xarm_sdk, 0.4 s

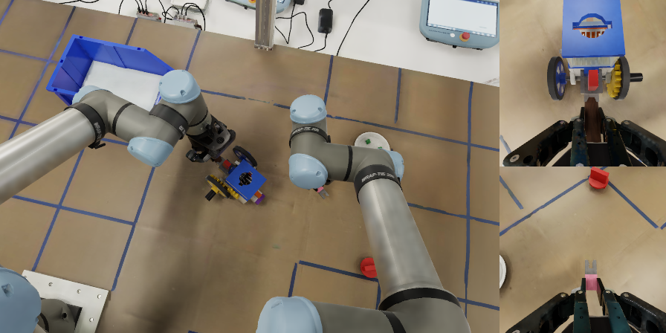R 530 -262 67, -24 -29 -93, -78 62 0, 20. L 542 46 102, -8 -16 -98, -88 47 0, 23. Camera 256 -122 972, 30 7 -95, 22 -98 0
right.set_servo_cartesian([529.5, -261.5, 67.4, 179.8, -22.2, -128.5])
right.set_gripper_position(190)
left.set_servo_cartesian([542.4, 46.0, 102.5, -180.0, -10.2, -118.3])
left.set_gripper_position(220)

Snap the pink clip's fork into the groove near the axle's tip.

right.set_servo_cartesian([529.7, -261.5, 67.6, 179.8, -22.2, -128.5])
right.set_gripper_position(2)
left.set_servo_cartesian([560.1, 36.2, 101.1, -180.3, -10.8, -125.8])
left.set_gripper_position(3)
